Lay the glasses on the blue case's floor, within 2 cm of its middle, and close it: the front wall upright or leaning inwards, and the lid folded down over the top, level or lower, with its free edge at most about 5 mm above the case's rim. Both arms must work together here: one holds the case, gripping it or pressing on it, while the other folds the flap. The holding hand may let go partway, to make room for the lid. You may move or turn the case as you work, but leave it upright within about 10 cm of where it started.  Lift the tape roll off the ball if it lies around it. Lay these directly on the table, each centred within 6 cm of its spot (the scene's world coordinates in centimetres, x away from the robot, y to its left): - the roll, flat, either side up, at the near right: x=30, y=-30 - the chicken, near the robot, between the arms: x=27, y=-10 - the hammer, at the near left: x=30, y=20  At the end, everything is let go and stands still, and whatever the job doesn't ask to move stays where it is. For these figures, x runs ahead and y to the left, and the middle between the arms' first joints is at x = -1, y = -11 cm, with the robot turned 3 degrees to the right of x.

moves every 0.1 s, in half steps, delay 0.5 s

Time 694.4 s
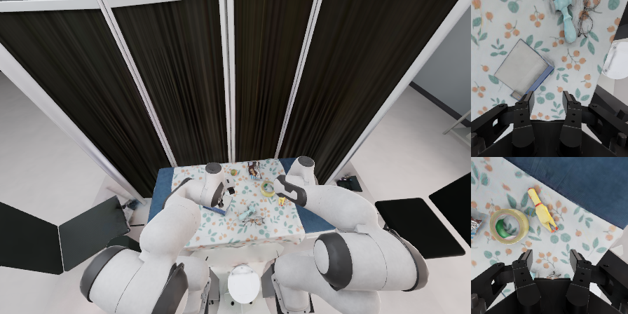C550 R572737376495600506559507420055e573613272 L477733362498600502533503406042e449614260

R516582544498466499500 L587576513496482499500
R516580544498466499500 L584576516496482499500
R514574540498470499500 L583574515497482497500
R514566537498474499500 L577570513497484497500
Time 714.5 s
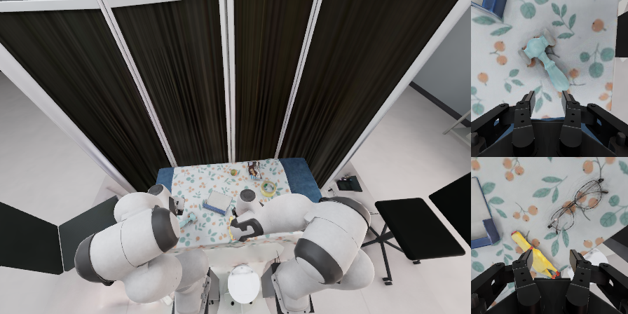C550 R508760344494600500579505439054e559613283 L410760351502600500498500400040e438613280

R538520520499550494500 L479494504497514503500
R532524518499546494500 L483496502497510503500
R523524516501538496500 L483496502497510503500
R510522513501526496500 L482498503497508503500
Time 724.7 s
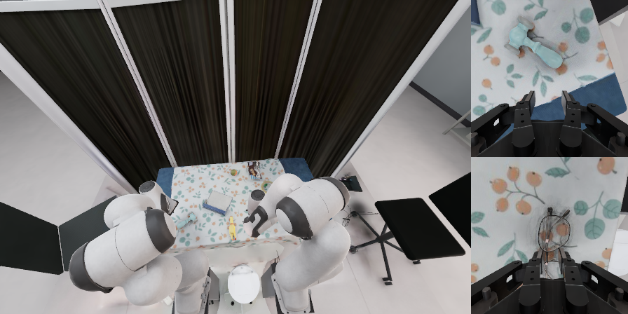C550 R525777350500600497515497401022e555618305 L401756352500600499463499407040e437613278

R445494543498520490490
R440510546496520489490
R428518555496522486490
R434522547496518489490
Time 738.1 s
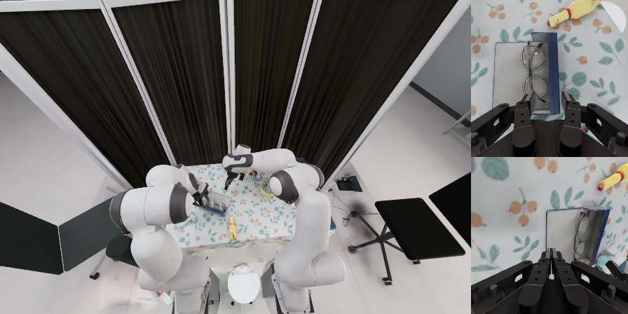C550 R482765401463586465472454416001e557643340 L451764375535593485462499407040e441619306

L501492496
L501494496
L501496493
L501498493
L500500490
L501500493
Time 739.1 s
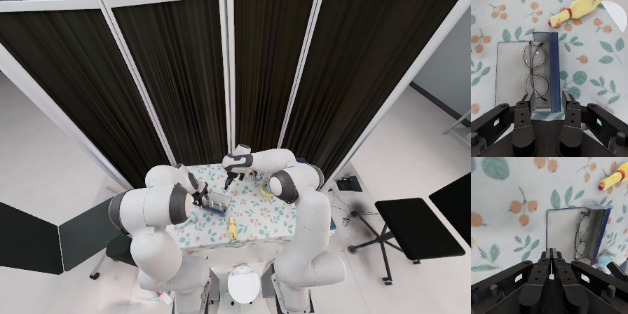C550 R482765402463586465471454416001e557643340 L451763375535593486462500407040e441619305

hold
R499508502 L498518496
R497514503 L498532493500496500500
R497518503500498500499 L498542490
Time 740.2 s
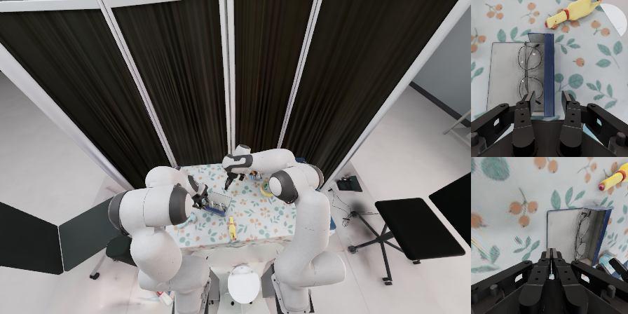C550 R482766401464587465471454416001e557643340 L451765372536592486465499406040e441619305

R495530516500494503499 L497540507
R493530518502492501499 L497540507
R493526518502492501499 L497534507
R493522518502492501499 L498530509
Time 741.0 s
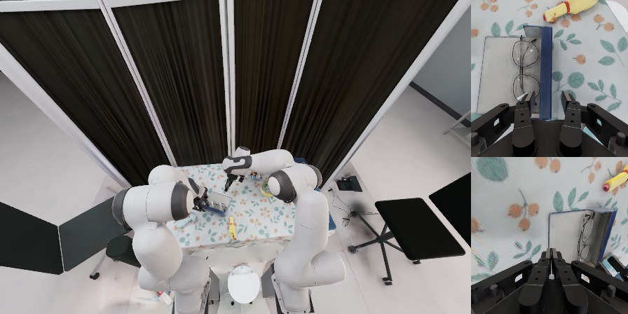C550 R482770401464586465470454417001e556645342 L451771371536592486466500406040e441620308

R500514513502492501499 L497520510
R499512507 L498516509
R500506503 L497508510
L497502510
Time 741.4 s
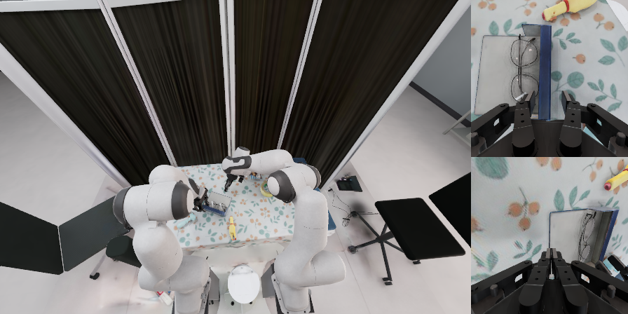C550 R481770401464586465470454416001e556646342 L451771371536592486466499406040e441621309

R501494498 L497498507
R501492498 L499496504
R501492496 L500496500
R501494496 L503496497
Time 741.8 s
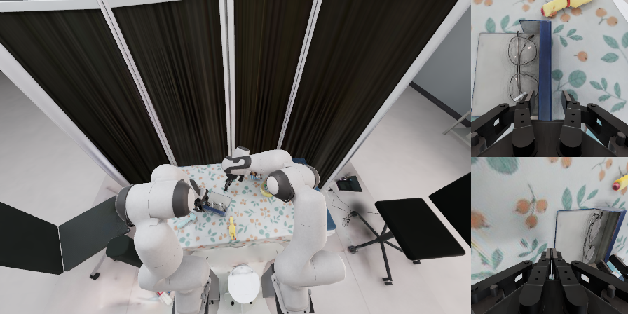C550 R481773403464587465473455415001e555648344 L451774371535593486465500406040e441622311

R501496496 L503496497
R501496496 L503496497
R501496496 L501496496
R503496497 L501496496
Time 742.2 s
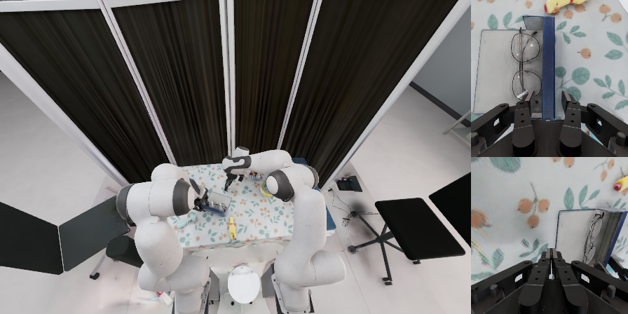C550 R481773403465586464474454415001e555649344 L450774372535593487465500406040e441622313

R503496497 L501496496
R503496497 L501496496
R503496497 L501496496
R503496497 L501496496
R504496495 L500496497
R502498494 L500496497
R502498494 L500496497
L498496499
L498496499
L498496499
hold
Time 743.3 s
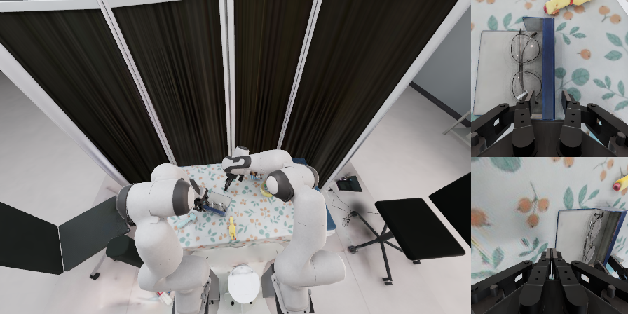C550 R481772403465586464474454415001e555648344 L450774372536592487465500406040e441622313

hold
hold
hold
L498502496499500502460
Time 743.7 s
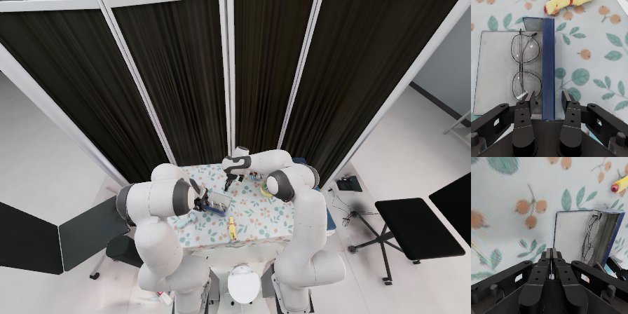C550 R481772403465587464474454415001e555648344 L451774372536592487465500406040e441622312

L498502496499500502460
L500500497499500502462
L498500499499500502478
L498500499499500502481
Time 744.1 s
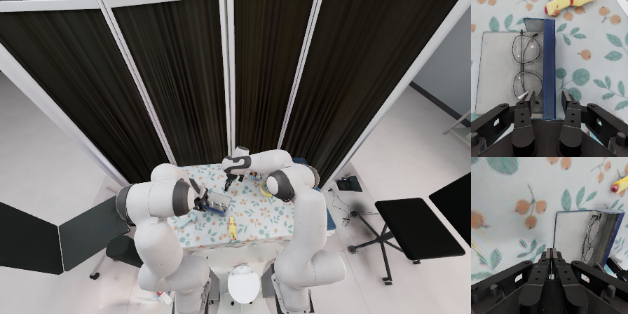C550 R481772403465587464474454415001e555648344 L451774372536592487465500406040e441622312

L498500499499500502481
L498500499499500502481
hold
hold
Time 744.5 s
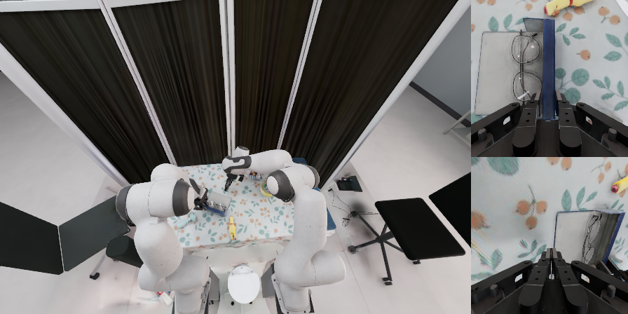C550 R481772403465587464474454415001e555648344 L451774372536592487465500406019e441622312

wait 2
L499498494513500497490
L498498490523500493490
L496496486533500488490
L494494485538500487490
R496512492 L493492484540500489490
R492524481 L491490485542500490490
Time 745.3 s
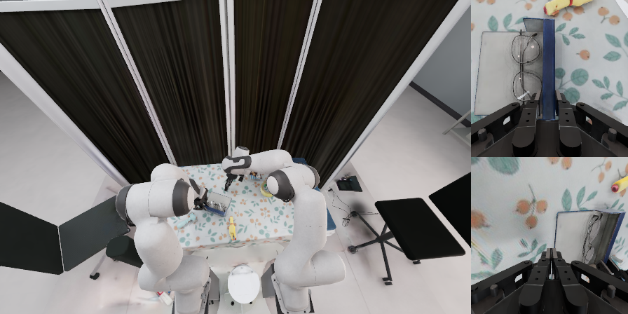C550 R481772403465587464474454415001e556648344 L450774372536592486465499406019e441622312

R487522469 L492492491531500494490
R481516459 L494494498520500498490
R480500458 L496496505512500502490
R481486459 L500496510509500502490
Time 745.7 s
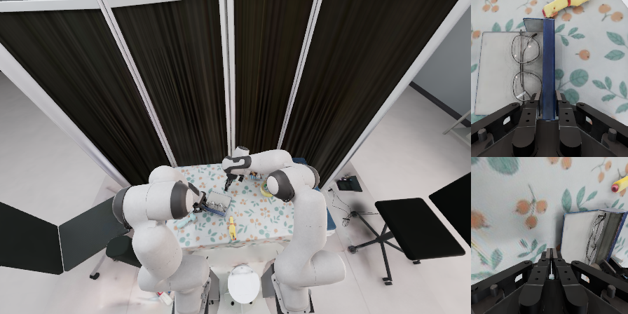C550 R481772403465587464474454415001e556648344 L450774370541591498466514407019e440621309

R486472463 L500498510509500502490
R492462465 L500500510509500502490
R494466467 L503500513496498505490
R495476465 L505500517484498507490
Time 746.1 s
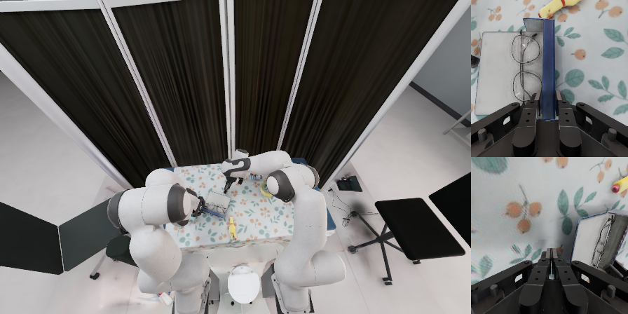C550 R480775399465587464474454415001e555647344 L449773367545589509467526409019e439619306

R493488461 L507500521471498510490
R490498461 L507502526466498514490
R492500462 L509502530464496512490
R490502461 L511506534463496511490
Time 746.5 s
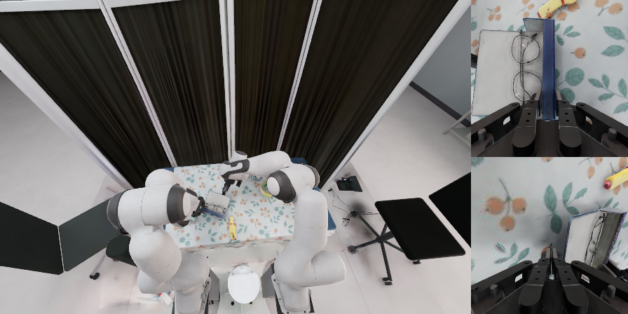C550 R477773395464586464474454415001e555645342 L449773367544589510466527410019e439619306

R490500464 L511508534471496507490
R489500468 L506510533482496503490
R493498479 L502514522487498503490
R496496492 L497520507487500503490
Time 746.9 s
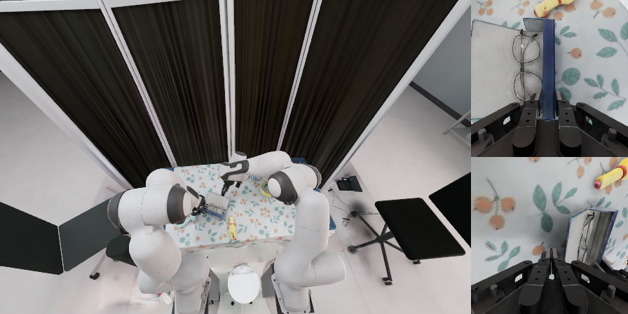C550 R476771392465587465474455415001e555642340 L449773367539592499464515408019e440619306

R500494497 L493520502489500504517
R498494499 L493520502490500502517
R500494500 L493518505493500502517
L496514505494502501509
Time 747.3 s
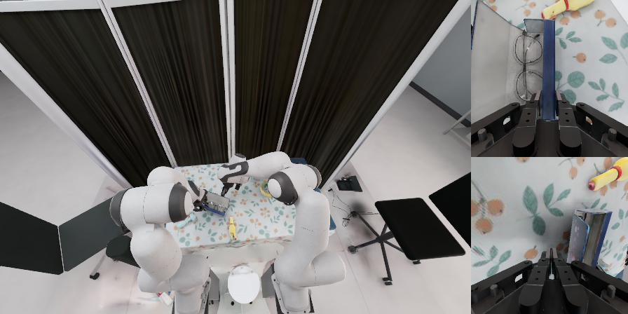C550 R475772388465586464474454415001e555642339 L451771370536593491465505406019e440620307

L499510502
R504502501
R503504500
R503504500 L501494498
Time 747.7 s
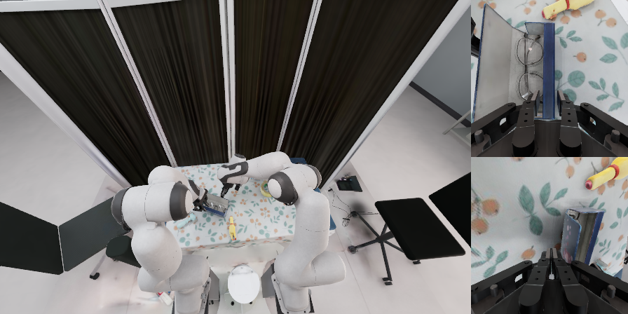C550 R475771387464586464474454415001e554641339 L450772371536593489466502406031e440620309

L500494497
L500494497
L500494497
L499472494510500498500
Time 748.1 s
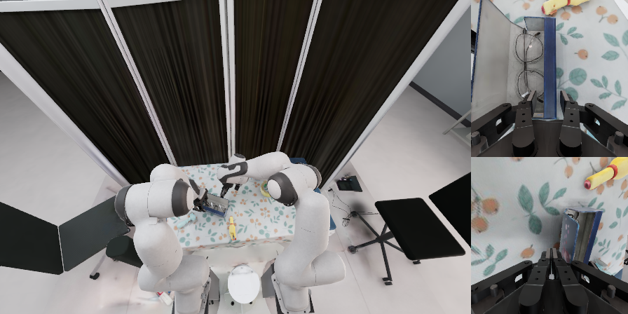C550 R475771387465587464473454415001e554641338 L450774371535593486465500406036e440622312

L498454493514500496500
L499452492515500494500
L495456478526500490500
L492466465535498485500
L487484459537498486500
L481500457533498491500
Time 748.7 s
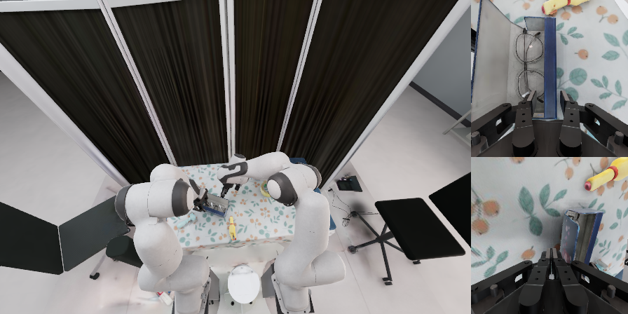C550 R475771387465587464473454415001e554641338 L450774372535593487465500406036e440622311

L484504466524500496500
L489510478517500501500
L492512488512498502500
L493512492510498503500
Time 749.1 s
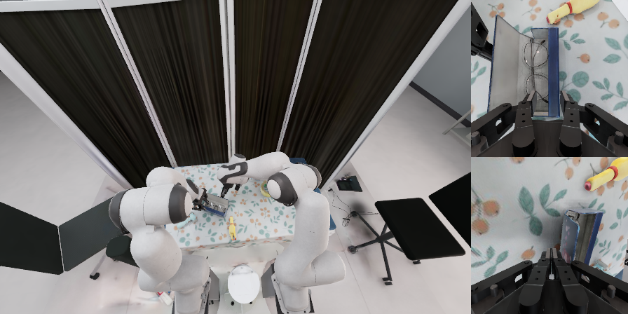C550 R475771387465587464473454415001e554641338 L451768372541591496465512407036e441619305

L493516492509498502500
L492522491507498503500
L490526490507498503500
L490524490505498504500
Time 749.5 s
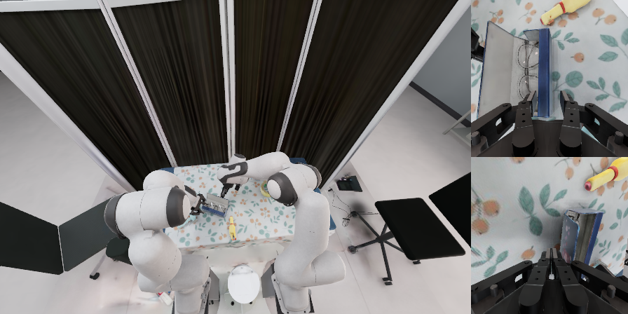C550 R475771387465587464474454415001e554641338 L449769368544589505466522409036e440618302

L490522490
L489518491
L489516494505500504500
L489514494505500504500
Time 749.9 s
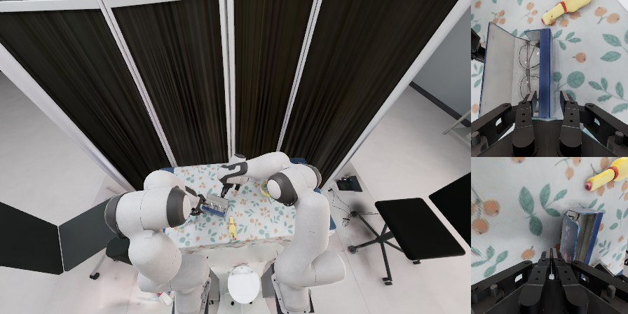C550 R475771387465587464474454415001e554641338 L450769368545589507466524409036e440618303

L489514494505500504500
L492514494
L495510493
L498506496
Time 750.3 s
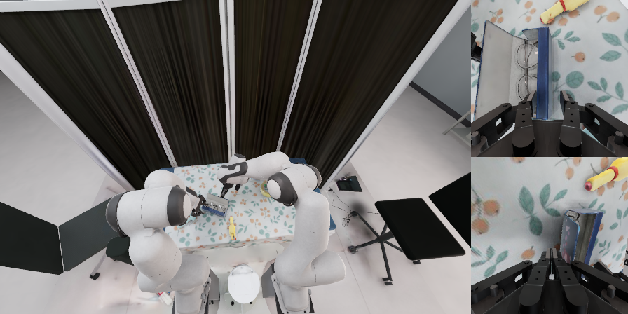C550 R475771387465587464474454415001e554641338 L450771367545589507466524409036e440618304

L498504496
L498504496
L498504496
R495494491 L498504496
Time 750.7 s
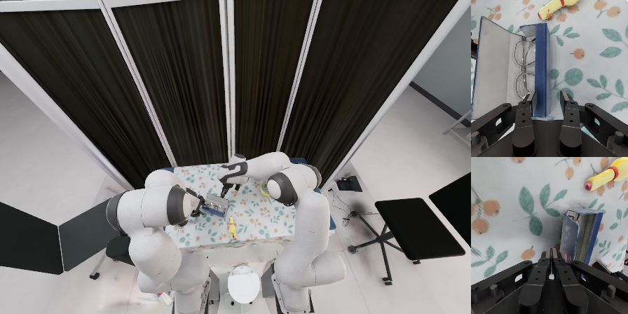C550 R475771387465587464474454415001e554641338 L449772367544590509466525409036e440618304

R491490480 L498504496
R487484469 L498504496
R487478462 L498504496
R491476457 L498504496
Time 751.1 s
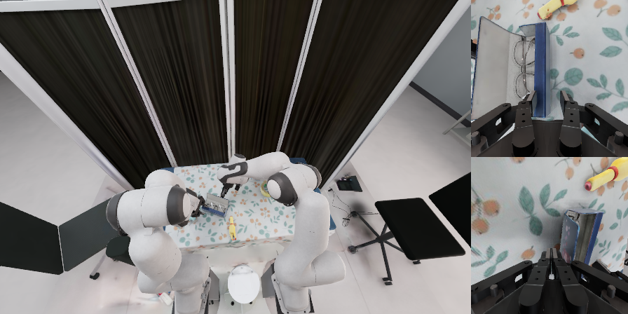C550 R475771387465587464474454415001e554641338 L448772367544589509466526410036e440618304

R495472458 L498504496
R502474466505502497499 L491484492
R507478472505502497499 L483464489
R509482479504502495499 L458446489492498504540
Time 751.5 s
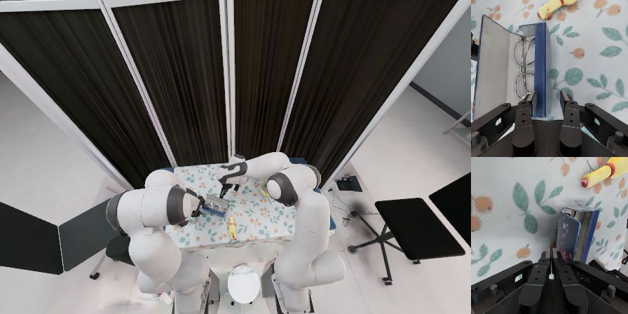C550 R473771385464586463474453415001e553640338 L448772367544589509466526410036e440618304

R509484482504502495499 L436428490482498506540
R511486486504504495499 L441428494483498505540
R507488482504504495499 L437422495482496503535
R505488478504504495499 L433424500478498505522
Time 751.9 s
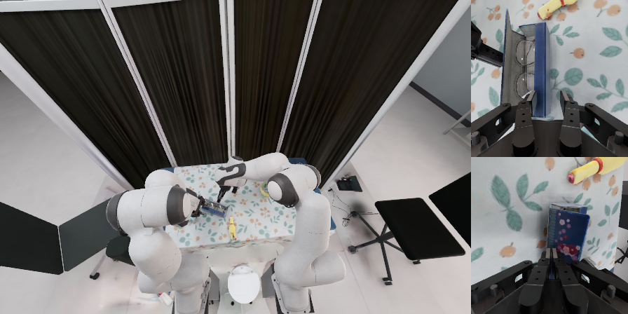C550 R470769380463585462476452416001e553639336 L448772367544590509466526410036e440618304

R504488475504502495499 L430428500473498504510
R501488470505502497499 L427430505472496506500
R502488468507502495499 L428436504474496507500
R504488473507502495499 L443448500478498508500
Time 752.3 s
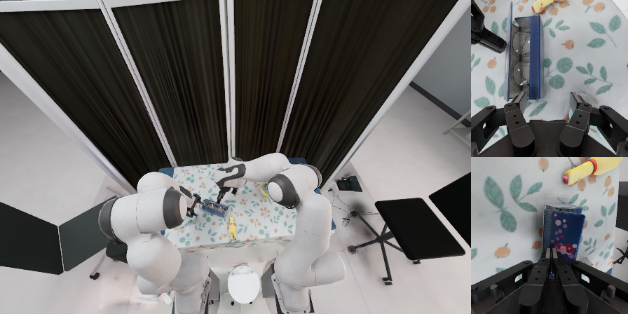C550 R470768378463585462476452416001e553638335 L440767366540592503464519408069e438617299

R504492473505502494499 L464462497483498505500
R503494471505504494499 L479474494488498506500
R504496473504504495499 L488480490489498504500
R504498473504504495499 L489482488489498504500
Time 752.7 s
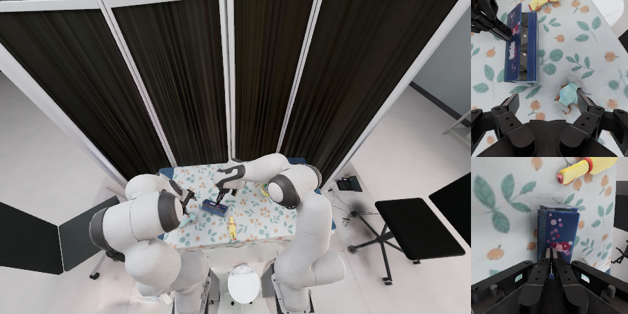C550 R469768375463585462476452416001e553637334 L430759366538592494464509407085e436615295

R504498475504504495499 L490482490492498504500
R505500478505504494499 L489482491492498504500
R505500481505502494499 L489484494495498503500
R505500481505502494499 L493484497
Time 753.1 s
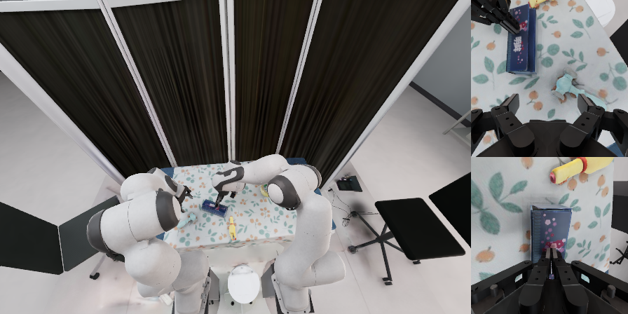C550 R468769372463585462476452416001e552636333 L426756368537593490465504407085e435615294

R504500483504504495499 L498488499
R504500483504504495499 L504492498
R502502481504504495499 L507496498
R502504478504504495499 L505500497
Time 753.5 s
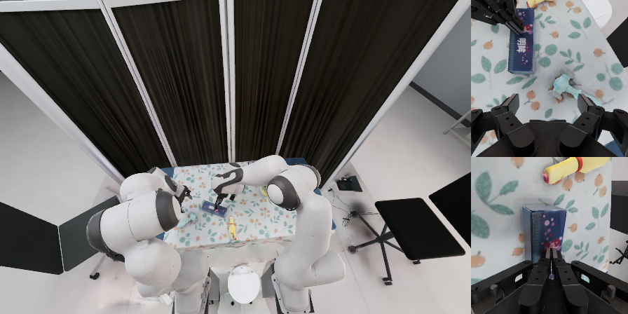C550 R467770369463585462476452416001e552636333 L425756367536592488465501406085e435615294

R502504478504504495499 L504504495
R503504480504502495499 L501504496
R505504481504502495499 L499504494
R505504481504502495499 L499504494
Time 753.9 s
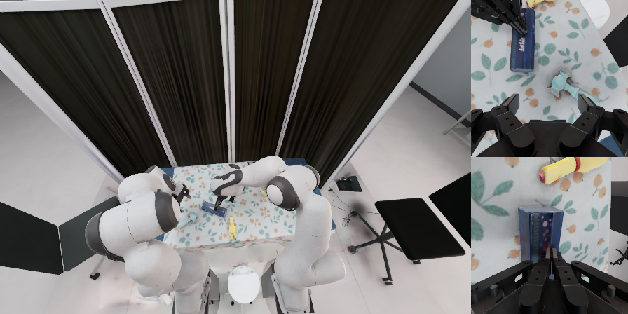C550 R466771367463585462476452416001e551636333 L424754367535593487466500406085e435615293

R507504482502502494499 L500504497
R507504482
R507504482
R507504482
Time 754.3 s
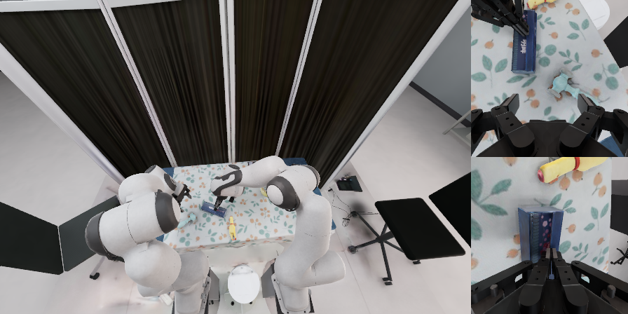C550 R466771367463585463475453415001e551636333 L425753367535593487465500406085e436615293

R507504482
R506478492
R506454505
R538432520506502492540
